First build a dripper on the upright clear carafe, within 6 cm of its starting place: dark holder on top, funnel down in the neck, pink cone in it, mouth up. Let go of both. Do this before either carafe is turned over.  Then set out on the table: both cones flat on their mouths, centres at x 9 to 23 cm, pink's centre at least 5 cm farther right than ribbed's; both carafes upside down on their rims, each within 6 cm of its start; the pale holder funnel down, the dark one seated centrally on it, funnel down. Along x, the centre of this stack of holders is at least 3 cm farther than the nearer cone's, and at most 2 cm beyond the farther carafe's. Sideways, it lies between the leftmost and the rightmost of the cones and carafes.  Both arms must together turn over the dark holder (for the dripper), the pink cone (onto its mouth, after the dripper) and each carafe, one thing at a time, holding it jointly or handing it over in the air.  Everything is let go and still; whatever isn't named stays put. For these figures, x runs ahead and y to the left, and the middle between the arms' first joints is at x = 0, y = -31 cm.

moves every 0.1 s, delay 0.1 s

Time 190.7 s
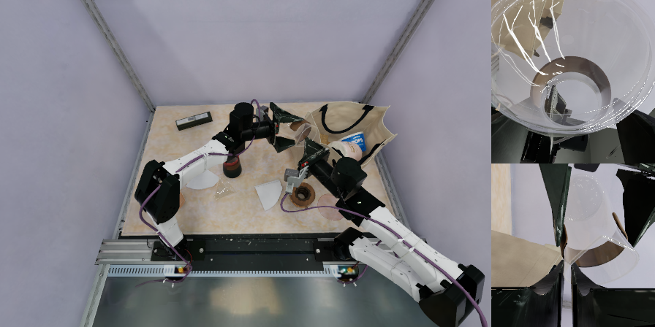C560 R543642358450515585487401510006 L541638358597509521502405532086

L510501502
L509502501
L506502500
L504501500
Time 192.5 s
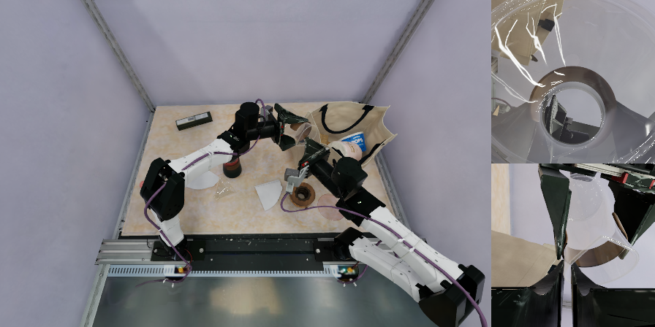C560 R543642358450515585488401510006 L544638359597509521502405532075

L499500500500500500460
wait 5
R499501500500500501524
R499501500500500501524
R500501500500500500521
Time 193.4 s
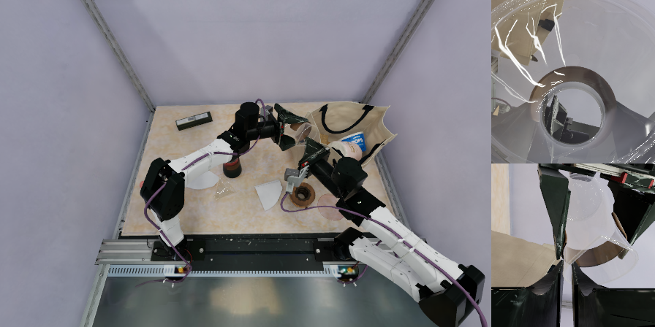C560 R543641358450513585488401509018 L544639359597510521503405532075

R499507500 L499497500
R499510500497500499500 L499497500
R499510500497500499500 L499497500
R499510500497500499500 L499497499
R499510500497500499500 L499497499
R499510500497500499500 L500497499
R501509496497500499500 L499497499
R502508491497500499500 L500497499
R505507483497500499500 L499497499
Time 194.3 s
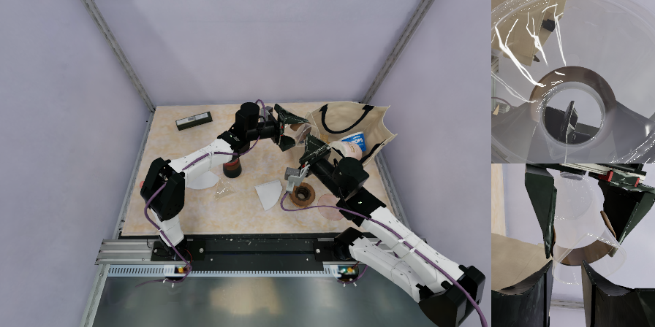C560 R543640358449512585489401507029 L544639359597510521503406533075

R508508477497500499500 L499497499
R511508470497500499500 L499498500
R514509466497501500500
R515510472494501506500 L495506506506497503490
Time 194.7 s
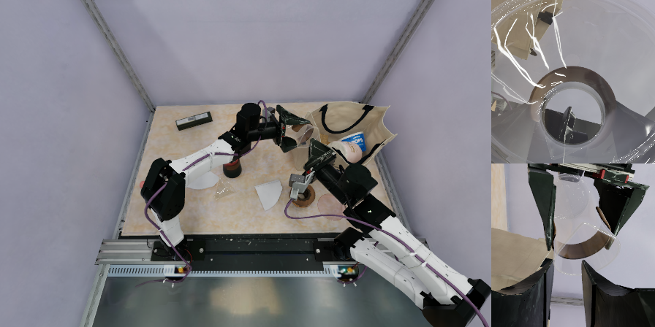C560 R546636349448510585491401506030 L546638356598509518502406534075

R514515481490502511500 L492511508509496505490
R511528495483502514500 L489519509514495508490
R507535503479501515500 L486525510518495510490
R506531504480501518500 L484529510522494513490
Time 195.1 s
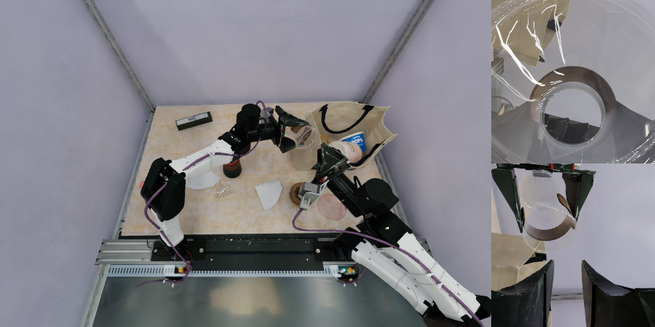C560 R549631342447501585506400504030 L545642358597513521506405529075

R503527502481498521500 L483528511525495514490
R499525501481497522500 L483525510527495514490
R499523501481496523500 L483523510528496514490
R497521501482495524500 L483522510529497515490
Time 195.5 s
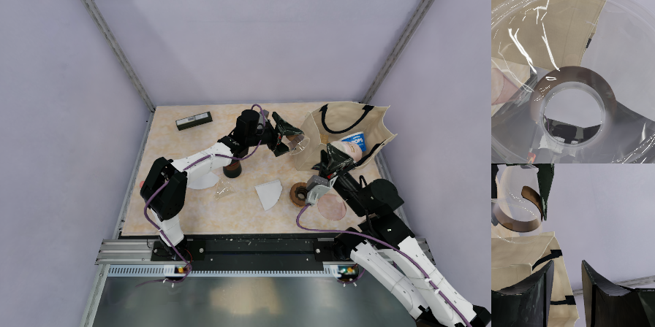C560 R552632343448499585527405515030 L541655361593523528520403514075

R498517500483495525500 L484519510529497515490
R497514499484494526500 L487517511530498515490
R496513499484494526500 L488518512529498515490
R495513498484493526500 L492518512529499515490
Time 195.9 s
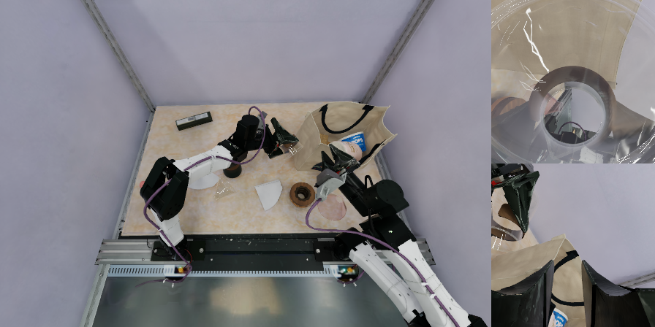C560 R553631342446495584548416526030 L537665364589531534535406495075

R495513498484493525500 L496520512529499516490
R495512497484492525500 L500521512529499516490
R494512497484492525500 L503525513529499516490
R494512497483491526500 L505526511529500516490
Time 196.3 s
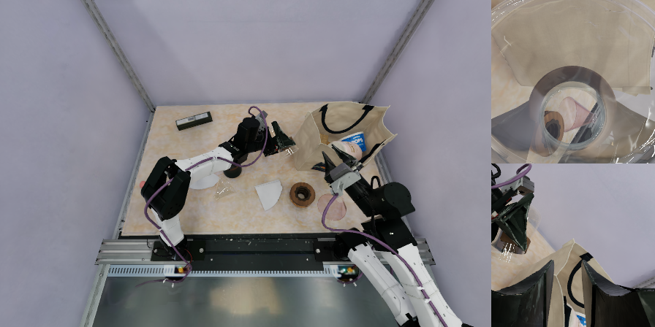C560 R553629340444488582565433535030 L535672369583536543549416476075

R493512496483490526500 L505524511529500515490
R494513497484491522500 L502518513529500515490
R493514497485492519500 L501513514530499514490
R493518500487493512500 L499509514530499514490
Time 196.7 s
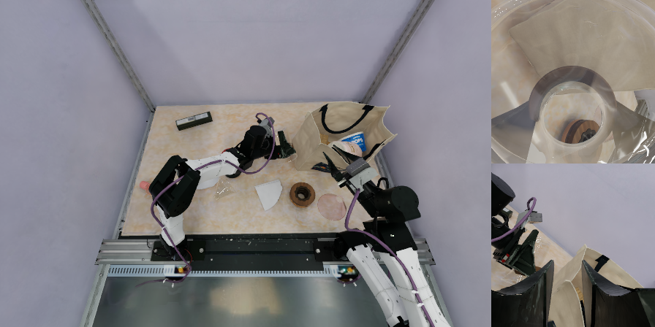C560 R553626338441482579575452545030 L535682371577540549562432459075

R494520502489495507500 L498508514530499514490
R497521505491498503500 L497507513529499515490
R497522505492499502500 L495506513529499515490
R498522506492499501500 L493504512529499515490
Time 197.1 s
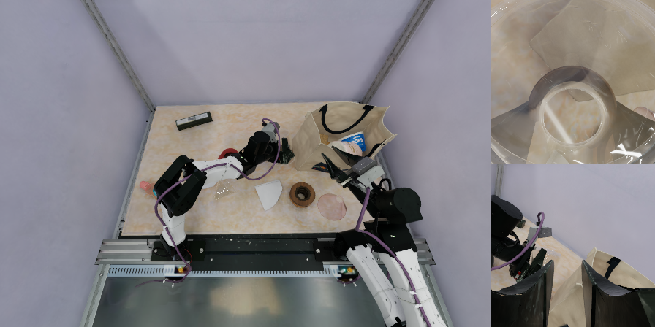C560 R551625337439480577577460550030 L534687373571540557570453446075

R498522506492499500500 L492503511529499515490
R499523507492500500500 L491504511529499515490
R499523507492500499500 L491505511528498515490
R499523507492500499500 L493510510524498512490
